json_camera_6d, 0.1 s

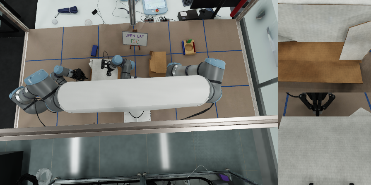R -306 -208 1577, -43 19 88, 2 -98 22, 61. L -545 -146 1686, 58 19 79, -2 98 -22, 0. Camera 1645, -1 -22 -98
{"right": {"position": [-0.306, -0.208, 1.577], "rotation": [-0.901, -0.112, -0.420, 0.020, -0.976, 0.218], "gripper": 0.061}, "left": {"position": [-0.545, -0.146, 1.686], "rotation": [0.816, -0.109, -0.568, -0.023, 0.975, -0.219], "gripper": 0.000}}

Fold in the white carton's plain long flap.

{"right": {"position": [-0.305, -0.206, 1.579], "rotation": [-0.903, -0.111, -0.415, 0.019, -0.975, 0.219], "gripper": 0.060}, "left": {"position": [-0.539, -0.142, 1.703], "rotation": [0.815, -0.111, -0.568, -0.020, 0.975, -0.220], "gripper": 0.000}}
